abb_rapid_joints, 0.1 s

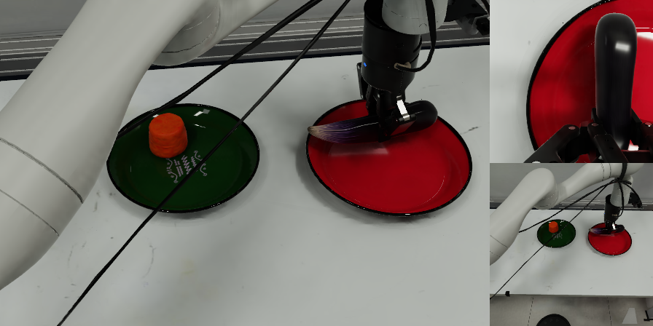R joints 26 98 169 -28 -71 -92 -13, 703 -103 55, 10 -3 -99, -75 -66 -5, 30. Camera -21 -176 704, 64 26 -72, 38 -92 0
MoveAbsJ [26.2,97.6,169.1,-28.1,-71.4,-91.7,-12.8], vmax, fine, tool0;
g_MoveTo 30.2;

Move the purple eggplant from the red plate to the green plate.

MoveAbsJ [30.0,95.5,170.2,-30.3,-70.5,-94.5,-12.3], vmax, fine, tool0;
g_MoveTo 0.0;
